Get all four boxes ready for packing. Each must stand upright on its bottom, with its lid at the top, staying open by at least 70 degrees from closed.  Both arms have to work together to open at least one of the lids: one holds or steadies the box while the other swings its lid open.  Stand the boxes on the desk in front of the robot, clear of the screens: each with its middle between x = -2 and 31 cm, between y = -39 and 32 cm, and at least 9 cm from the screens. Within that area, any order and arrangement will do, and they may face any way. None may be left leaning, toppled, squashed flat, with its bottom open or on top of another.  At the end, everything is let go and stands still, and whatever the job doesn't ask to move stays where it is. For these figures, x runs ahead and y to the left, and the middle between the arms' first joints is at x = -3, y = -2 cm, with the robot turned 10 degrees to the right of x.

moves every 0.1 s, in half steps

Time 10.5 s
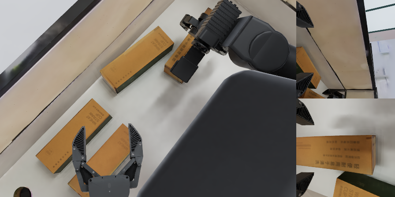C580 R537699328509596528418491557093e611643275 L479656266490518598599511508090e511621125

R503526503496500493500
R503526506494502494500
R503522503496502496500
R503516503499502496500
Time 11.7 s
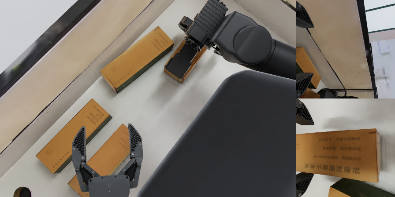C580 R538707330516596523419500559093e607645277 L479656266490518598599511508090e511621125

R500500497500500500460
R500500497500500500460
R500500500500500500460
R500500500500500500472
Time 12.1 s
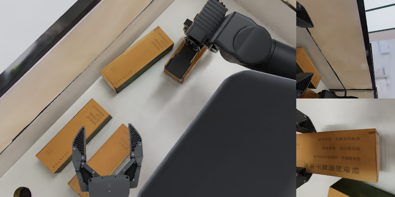C580 R538707330516596523419500558062e607645277 L479656266490518598599511508090e511621125

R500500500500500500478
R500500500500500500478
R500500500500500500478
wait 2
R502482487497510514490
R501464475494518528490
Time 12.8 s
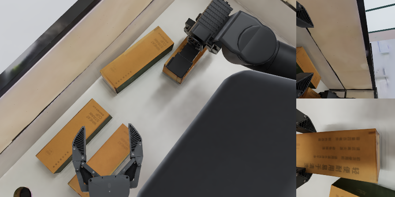C580 R537705328510597520422495562063e609644275 L479656266490518598599511508090e511621125

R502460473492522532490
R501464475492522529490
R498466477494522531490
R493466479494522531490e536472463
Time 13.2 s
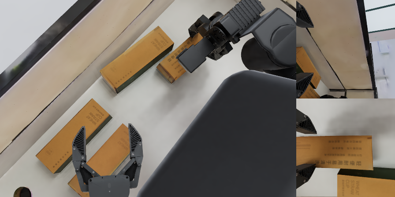C580 R536698323492598515433483572062e614641265 L479656266490518598599511508090e511621125

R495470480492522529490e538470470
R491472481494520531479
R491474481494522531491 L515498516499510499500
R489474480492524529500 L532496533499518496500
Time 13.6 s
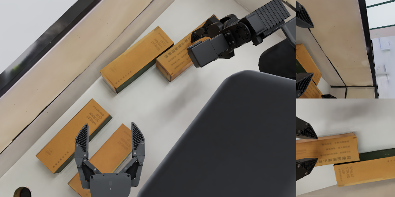C580 R532691318469594513453473584040e619636256 L481657268495519598599510503090e510623125

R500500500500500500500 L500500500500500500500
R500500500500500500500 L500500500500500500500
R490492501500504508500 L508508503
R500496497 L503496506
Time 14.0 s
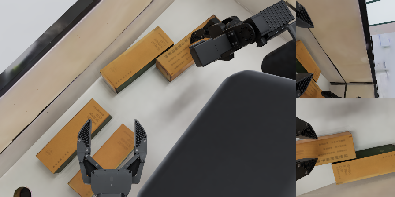C580 R532691318466593512455472585040e619635253 L482656269497520598600510501090e508624126

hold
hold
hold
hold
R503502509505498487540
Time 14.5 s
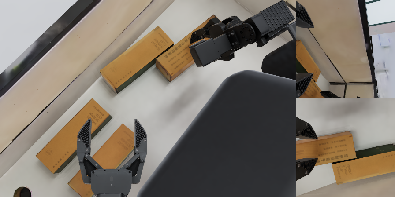C580 R532691318468594513455473585044e619635254 L482656269497519598600510501090e508624126

R504504516509494475540
R495504515511490473540e488524575
R494506517511488473526e485520577
R497506517511488473515
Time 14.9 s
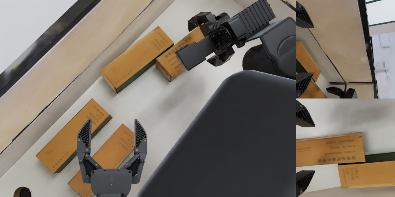C580 R534692321487597519445477580090e615640265 L482656269497519598600510501090e508624126

R497506517511490473506
R497506517511490473500
R495506518512490472500
R500524514502494479500
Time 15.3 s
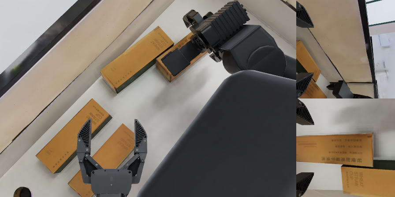C580 R534694325505596526436483575093e608645271 L482656269497519598600510501090e508624126

R500544508490500490500
R506532506493504496500e491504511
R505524509496502496500
R506528506493500493500
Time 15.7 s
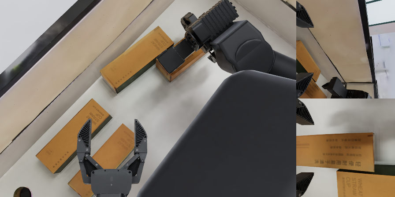C580 R535701326510597520436490576093e605646272 L482656269497519598600510501090e508624126

R506528506493500493500
R503524506496502496500
R501514504
R503510503497500497500e500500514
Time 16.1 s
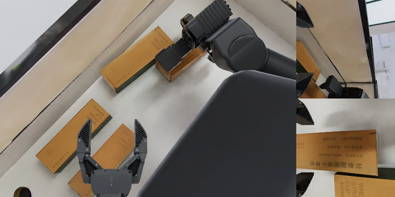C580 R536705326512598517437494577093e603647273 L482656269497519598600510501090e508624126

R503512503e500500517
R504514504497500497500
R503516503496502496500
R501514504
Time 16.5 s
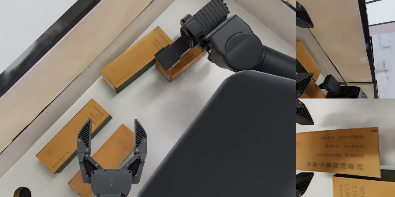C580 R536708327514598515437497578093e603647275 L482656269497519598600510501090e508624126

R500510503
R500506500
hold
Re501498510
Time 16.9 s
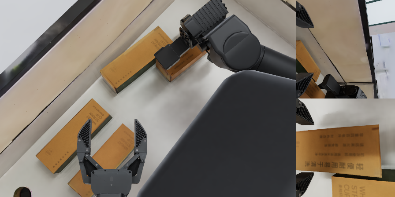C580 R536708327515598515438497578093e602648275 L482656269497519598600510501090e508624126

Re501498510
hold
hold
hold
R501500501499500499495
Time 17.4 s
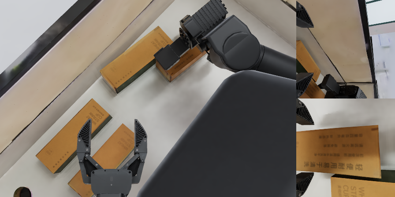C580 R536709327515598515437498578093e602647276 L482656269497519598600510501090e508624126

R501500501499500499495
R500498500500500500492
R500500500500500500492
R500500500500500500492
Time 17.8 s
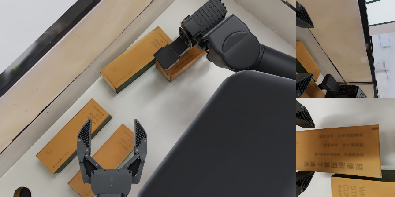C580 R536709327515598515437498578084e602647276 L482656269497519598600510501090e508624126

R500500500500500500492
R500500500500500500492
R500500500500500500492
R500500500500500500492
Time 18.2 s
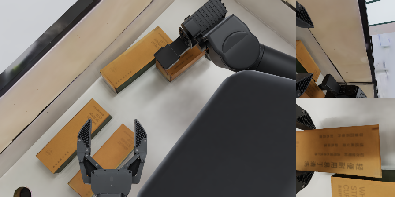C580 R536709327515598515437498578074e602647276 L482656269497519598600510501090e508624126

R500500500500500500492
R500500500500500500492
R500500500500500500492
R500500500500500500492
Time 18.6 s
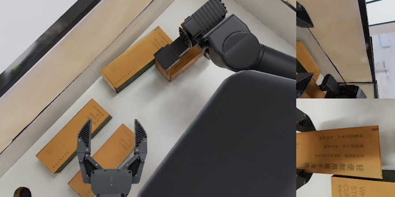C580 R536709327515598515437498578065e602647276 L482656269497519598600510501090e508624126

R500500500500500500492
R500500500500500500493
R500500500500500500495
R500500500500500500495
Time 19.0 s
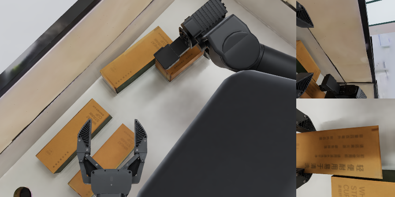C580 R536708327515598515437498578063e603647276 L482656269497519598600510501090e508624126

R500500500500500500506
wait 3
R502492493498502507500
R503482486497504514500
R506480486497504514500
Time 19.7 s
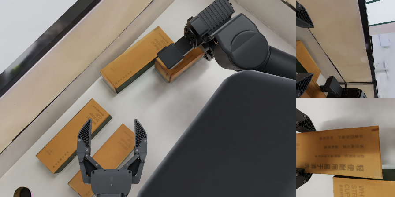C580 R536707325509599513439495579063e605646274 L482656269497519598600510501090e508624126

R506482489498504513500
R505486490500504511500
R505488490500502508500
R503492494e516490502
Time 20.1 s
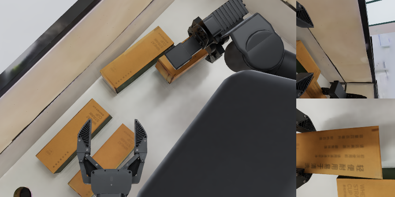C580 R537704323502599512440492580063e609644271 L482656269497519598600510501090e508624126

R501496499e510494507
hold
hold
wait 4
R499486490497506514500
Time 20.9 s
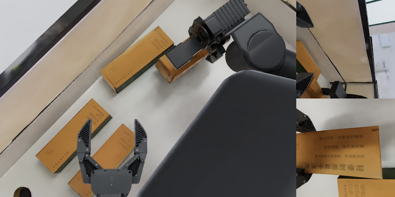C580 R536703323500599512441491580063e611643271 L482656269497519598600510501090e508624126

R496472482495512527500
R501470480496514525500
R500476483497512523500
R499482484497512520500e530474480
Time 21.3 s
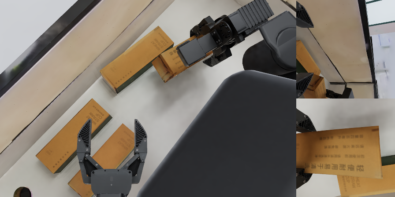C580 R535698319482598510451482585063e617639264 L482656269497519598600510501090e508624126

R502484490498512516500e529476487
R493480487498512521500
R486472485495518530500
R486472483495520532500
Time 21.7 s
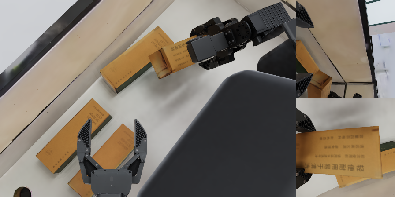C580 R531692316464593510464476590063e621634256 L482656269497519598600510501090e508625126

R485474487496522531500e521464444
R486476485495522530500e522462454 L518498519499510499500
R483476485496520531500 L536496538499520496500
R483478485496520531500 L538486546502522496500
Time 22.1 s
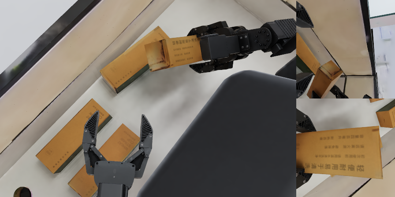C580 R526687313444582515484472595063e624627244 L487657273507521598599507491090e505629129

R483480485495522530500e510462449 L537486545500522497500
R481480488495522530500e515460464 L536486543500522497500
R481482485495520530500 L534484542503520497500
R482484487495520532500 L530486540503518497500
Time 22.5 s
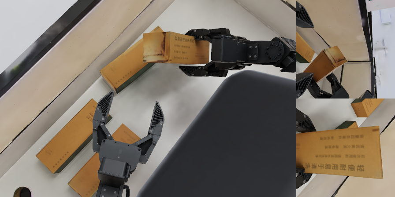C580 R520681311428566522506474596063e624621234 L495655281523521595597505476090e499637136

R483486485494520531500e506464469 L530492538500516497500
R485488487495522530500e516466488 L527490538500516497500
R479488481495518530500 L527490535500516497500
R479492481494518531500 L522492532501514499500
